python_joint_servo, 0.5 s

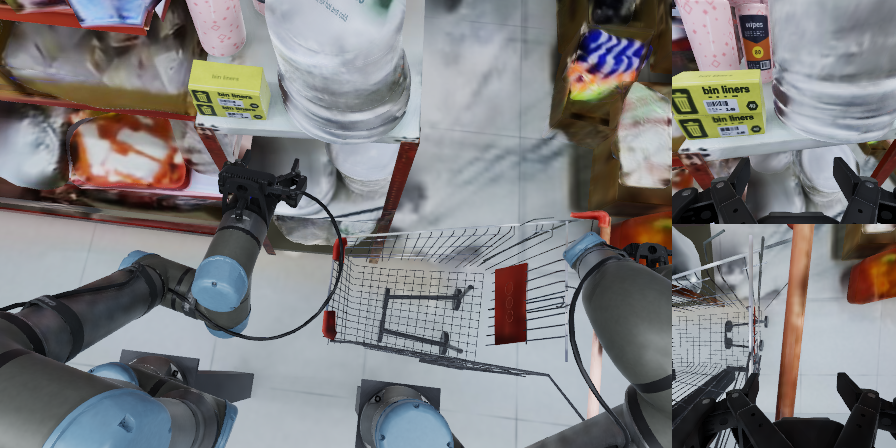R joints -134 -130 -110 -28 93 -44, 340 -733 -270, 9 1 -100, 1 -100 -1, 88. L joints -103 -94 -149 37 98 -4, 454 46 48, 90 -8 -43, -9 -100 1, 88. Camera 88 -114 893, 28 3 -96, 12 -99 0
right.servo_j([-2.333, -2.266, -1.920, -0.496, 1.630, -0.766])
right.gripper.move(0.088)
left.servo_j([-1.793, -1.643, -2.608, 0.637, 1.703, -0.067])
left.gripper.move(0.088)

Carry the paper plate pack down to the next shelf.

right.servo_j([-2.317, -2.186, -1.935, -0.559, 1.628, -0.751])
